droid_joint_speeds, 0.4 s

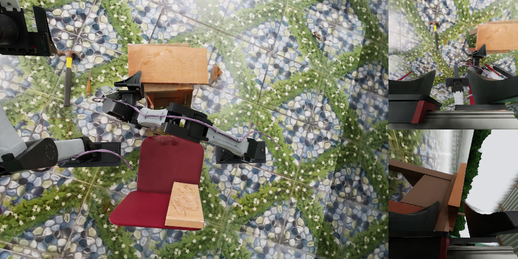R joints 73 153 99 16 69 -56, 316 133 1, 97 -1 -22, 22 5 97, 66. L joints 11 85 111 -88 5 9, 269 353 324, 47 1 -88, 0 -100 -1, 87. Camera 3 23 865, 11 -14 -98, -1 -99 14

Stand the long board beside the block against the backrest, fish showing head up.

[-0.05, 0.05, 0.07, 0.05, -0.03, -0.06, 0.24, 0.00, 0.00, 0.00, 0.00, 0.00, 0.00, 0.00]
